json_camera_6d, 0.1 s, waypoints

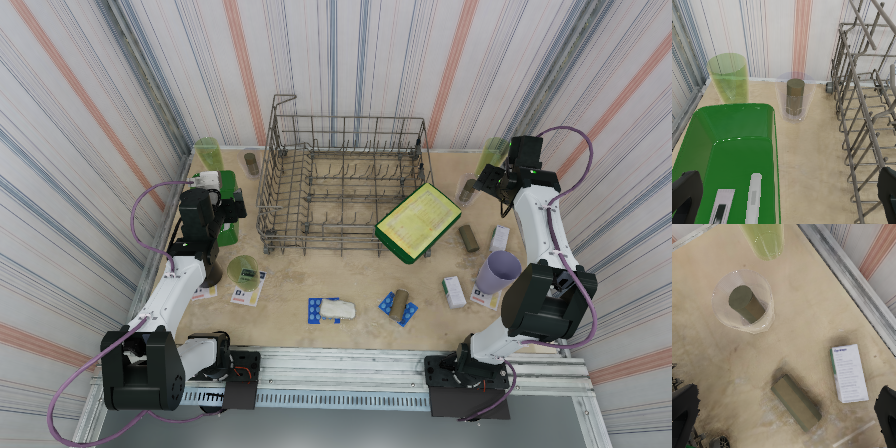R 427 -87 914, 26 -3 97, 84 50 -21, 91. L -294 -77 906, -4 -59 81, 100 -7 0, 91. Camera 952, 0 -54 -84
{"right": {"position": [0.427, -0.087, 0.914], "rotation": [0.480, -0.863, -0.158, 0.839, 0.504, -0.205], "gripper": 0.091}, "left": {"position": [-0.294, -0.077, 0.906], "rotation": [-0.057, -0.807, -0.587, 0.998, -0.070, -0.001], "gripper": 0.091}}

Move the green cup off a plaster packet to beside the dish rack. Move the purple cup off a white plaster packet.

{"right": {"position": [0.425, -0.077, 0.912], "rotation": [0.480, -0.863, -0.158, 0.839, 0.504, -0.205], "gripper": 0.051}, "left": {"position": [-0.293, -0.065, 0.903], "rotation": [-0.057, -0.807, -0.587, 0.998, -0.070, -0.001], "gripper": 0.051}}
